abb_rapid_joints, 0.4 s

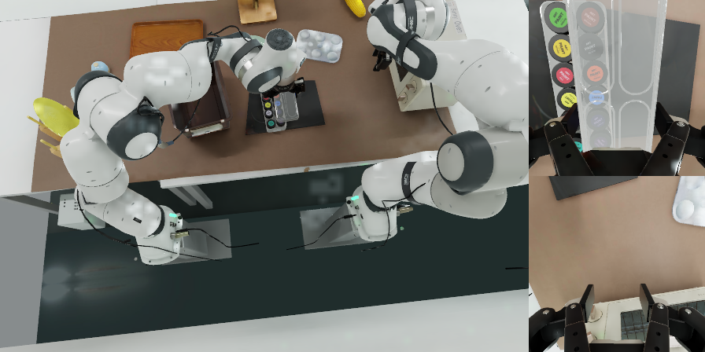R joints 8 -27 -9 -140 -5 116 -76, 410 -424 201, -1 0 -100, 98 -18 -1, 57. L joints -38 18 -22 -110 12 134 -64, 379 -115 81, 8 -10 -99, 1 -99 10, 82. Camera -209 7 1086, 28 -2 -96, -10 -99 -1
T_ROB_R: MoveAbsJ [7.6,-27.2,-9.1,-140.5,-5.2,115.5,-76.2], vmax, fine, tool0;
T_ROB_R: g_MoveTo 56.9;
T_ROB_L: MoveAbsJ [-38.1,17.9,-22.4,-109.8,11.6,134.4,-63.8], vmax, fine, tool0;
T_ROB_L: g_MoveTo 82.3;

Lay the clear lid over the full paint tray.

T_ROB_R: g_MoveTo 57.4;
T_ROB_L: MoveAbsJ [-34.0,9.7,-23.5,-124.3,4.8,145.4,-58.7], vmax, fine, tool0;
T_ROB_L: g_MoveTo 81.9;
